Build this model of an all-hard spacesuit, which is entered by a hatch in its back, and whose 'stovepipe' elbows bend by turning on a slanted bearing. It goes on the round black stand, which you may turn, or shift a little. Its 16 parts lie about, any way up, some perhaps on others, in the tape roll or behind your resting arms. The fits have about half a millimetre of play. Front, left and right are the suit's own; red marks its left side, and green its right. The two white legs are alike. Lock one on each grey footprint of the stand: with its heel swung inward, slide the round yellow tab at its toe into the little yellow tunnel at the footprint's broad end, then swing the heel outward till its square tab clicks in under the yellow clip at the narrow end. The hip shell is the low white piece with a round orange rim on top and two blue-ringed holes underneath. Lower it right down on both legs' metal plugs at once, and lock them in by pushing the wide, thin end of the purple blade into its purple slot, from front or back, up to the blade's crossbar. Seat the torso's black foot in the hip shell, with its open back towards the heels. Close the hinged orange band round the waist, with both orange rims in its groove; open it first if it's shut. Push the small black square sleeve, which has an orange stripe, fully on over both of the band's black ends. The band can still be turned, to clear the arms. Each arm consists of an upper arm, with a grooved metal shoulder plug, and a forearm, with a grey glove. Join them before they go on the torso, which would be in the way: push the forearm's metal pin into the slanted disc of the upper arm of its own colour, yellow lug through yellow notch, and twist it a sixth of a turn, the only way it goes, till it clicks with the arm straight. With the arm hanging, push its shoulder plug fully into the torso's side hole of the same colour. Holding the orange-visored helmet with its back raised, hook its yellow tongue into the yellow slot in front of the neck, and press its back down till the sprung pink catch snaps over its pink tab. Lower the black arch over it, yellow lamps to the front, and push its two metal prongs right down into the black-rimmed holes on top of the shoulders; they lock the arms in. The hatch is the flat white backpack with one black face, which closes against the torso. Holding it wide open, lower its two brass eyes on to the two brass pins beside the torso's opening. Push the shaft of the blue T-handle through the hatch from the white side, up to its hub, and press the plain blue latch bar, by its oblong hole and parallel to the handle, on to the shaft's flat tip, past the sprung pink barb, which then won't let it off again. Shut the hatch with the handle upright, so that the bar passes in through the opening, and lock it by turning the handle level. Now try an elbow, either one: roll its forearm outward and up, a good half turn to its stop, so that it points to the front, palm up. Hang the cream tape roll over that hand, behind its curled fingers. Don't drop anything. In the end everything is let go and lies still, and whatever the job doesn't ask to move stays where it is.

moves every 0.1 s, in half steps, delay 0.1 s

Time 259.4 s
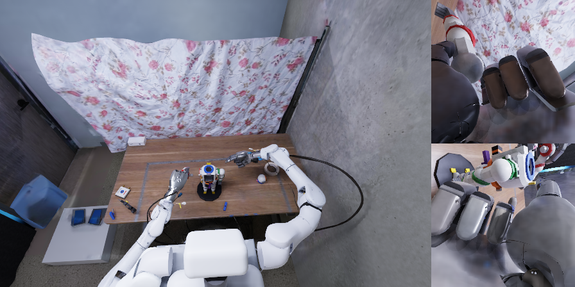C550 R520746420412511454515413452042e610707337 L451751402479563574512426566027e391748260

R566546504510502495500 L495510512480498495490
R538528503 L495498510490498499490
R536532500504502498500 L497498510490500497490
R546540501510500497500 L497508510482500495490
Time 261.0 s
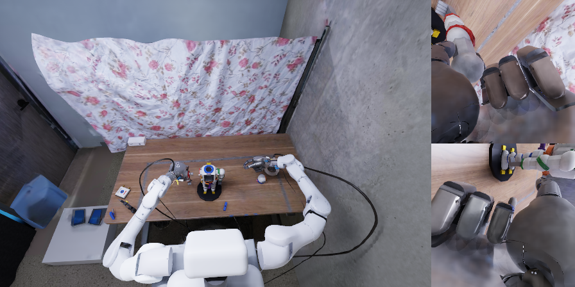C550 R550767423413528460506425434042e615712329 L452766407495599514499486599027e390746290

R496502498 L511498513492498497490
L516500507
L518502503498500500490
L514502501496500500490
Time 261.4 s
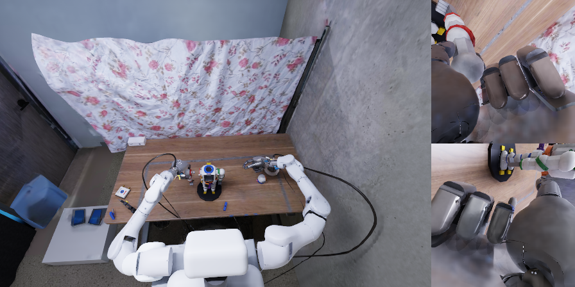C550 R550767423413528459507425434042e614713329 L455766409496599510498490599027e392747296

L514500503
L514500505498500498490
L514502503496500498490
L506502502
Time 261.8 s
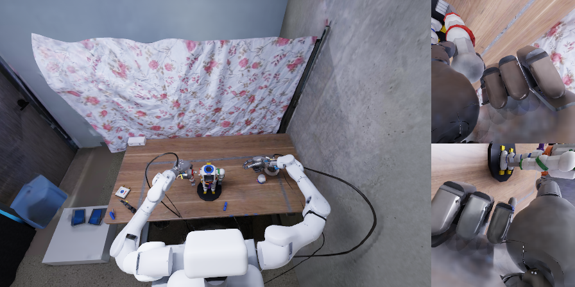C550 R550767423413528459507425434042e614713329 L458766409497600508498492600027e393747298

hold
hold
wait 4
L504498498500498500490
L508496499502496500490
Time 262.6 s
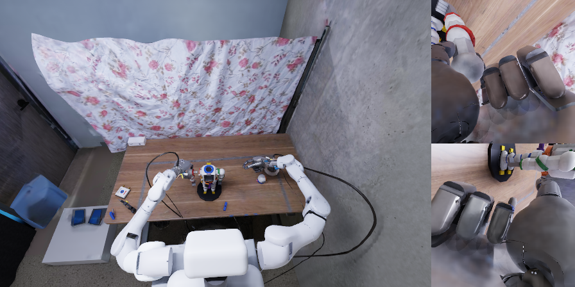C550 R550767423413528459507425434042e614713329 L458766409497600507497493600027e394748299

L516496497
L518498495
L516500497
L512498501
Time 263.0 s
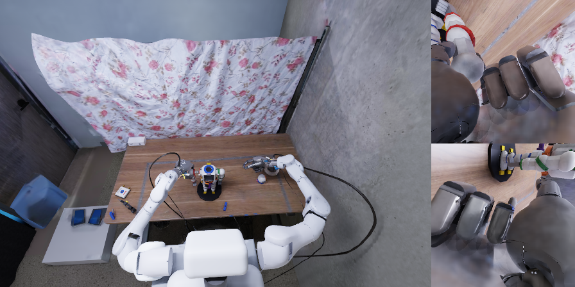C550 R550767423413528459507425434042e614713329 L460766409497600508496492600027e395748300

L510498501
L508498501
L510498499
L514498499
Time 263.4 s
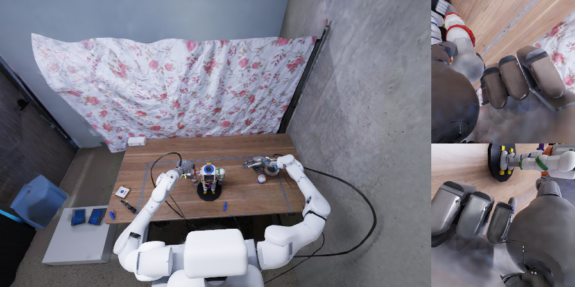C550 R550767423413528459507425434042e614713329 L461766409497600508496492600027e396749301

L518498499
L518500497
L514500497
L514498499
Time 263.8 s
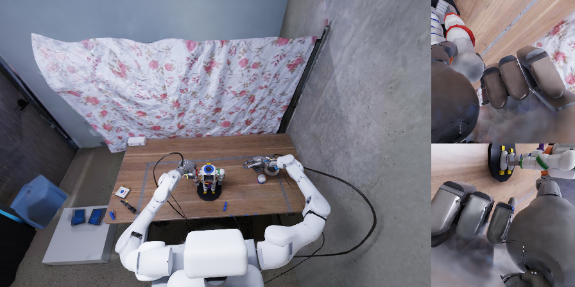C550 R550767423413528459507425434042e614713329 L464766409497600508496492600027e397750302

L514498501
L514498499
L512498499
L516500499e499496508
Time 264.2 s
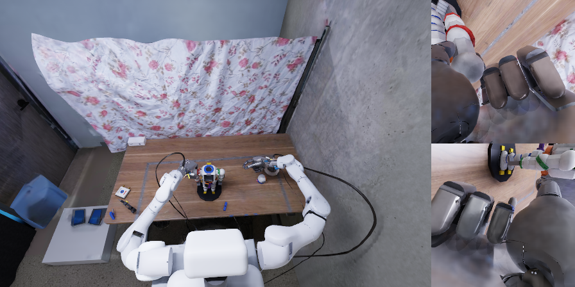C550 R550767423413528459507425434042e614713329 L466766409497600508496492600027e398750303

L514500499e497494508
L500500500500500500490
hold
L498500500
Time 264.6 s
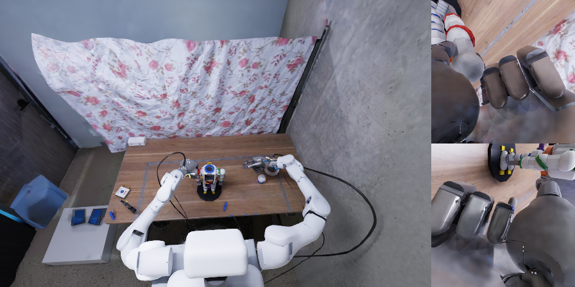C550 R550767423413528459507425434042e614713329 L467766410497600508495492600027e398749304

hold
hold
hold
L498498500500502504490
L496496498499504508490
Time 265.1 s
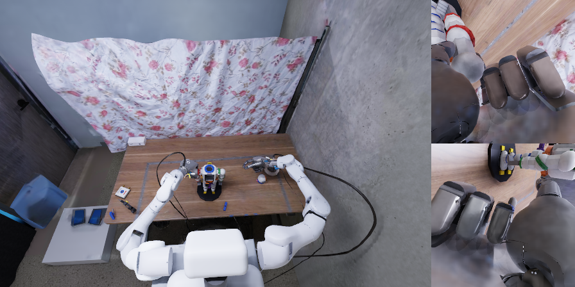C550 R550767423413528459507425434042e614713329 L467766410496600508496492600027e397749304

L500496500500504506490
hold
L504498500
L504500500
